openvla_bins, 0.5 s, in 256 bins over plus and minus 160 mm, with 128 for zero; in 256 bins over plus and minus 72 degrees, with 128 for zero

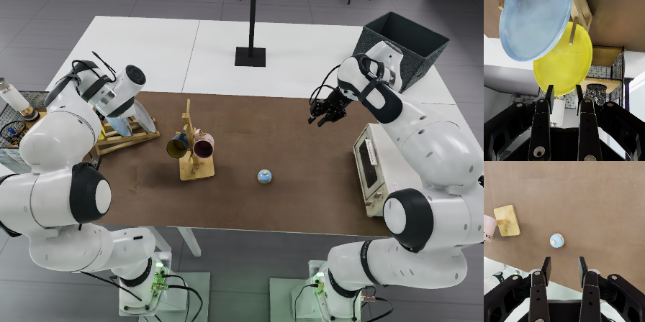R 282 -151 985, -44 49 75, 90 24 37, 42. L -579 -199 1031, -72 21 66, -12 91 -41, 31. Camera 1040, 2 -55 -84

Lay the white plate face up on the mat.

128 128 128 128 128 128 122 205 118 184 75 138 151 92
